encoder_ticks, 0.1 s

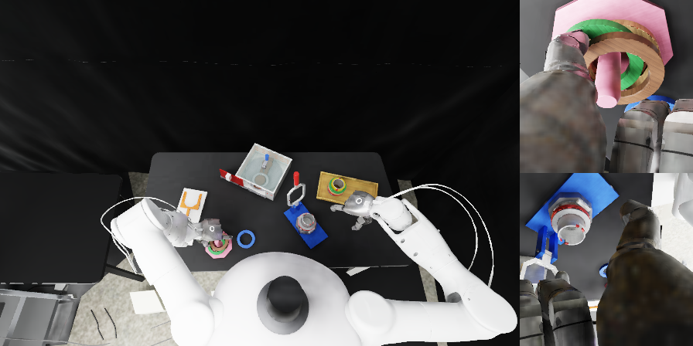R joints 76 -90 15 118 -123 18 31, 345 -272 238, 1 0 -100, -74 -67 0, 84, tips -53 -54 197, -49 -151 196, -18 -80 94, 2 -80 88, 23 -81 82. L joints 118 -34 -88 101 -128 -42 -9, 309 246 41, 9 4 -99, 37 -93 0, 80, tips -51 58 197, -52 153 196, -17 77 97, 3 78 91, 24 78 85. Camera 8 50 1295, 45 1 -90, 0 -100 -1
2909,1022,2216,3395,649,2247,2406,84,-53,-54,197,-49,-151,196,-18,-80,94,2,-80,88,23,-81,82,3385,1659,1047,3193,590,1574,1946,80,-51,58,197,-52,153,196,-17,77,97,3,78,91,24,78,85

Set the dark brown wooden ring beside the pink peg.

2909,1022,2216,3395,649,2247,2406,86,-52,-55,197,-49,-151,196,-18,-80,94,2,-80,88,23,-81,82,3385,1659,1047,3193,590,1574,1947,71,-50,60,197,-51,151,197,-17,77,97,3,78,91,24,78,85
